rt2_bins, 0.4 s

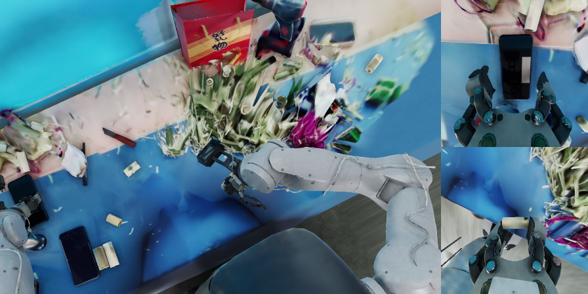R 350 -76 132, 15 28 -95, 41 -89 -20, 53. L 578 475 36, 48 0 -88, 0 -100 0, 92. Camera 210 28 1276, 20 -10 -97, -46 -89 0

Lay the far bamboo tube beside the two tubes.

0 126 164 121 125 119 154 170 128 128 128 128 128 128 59
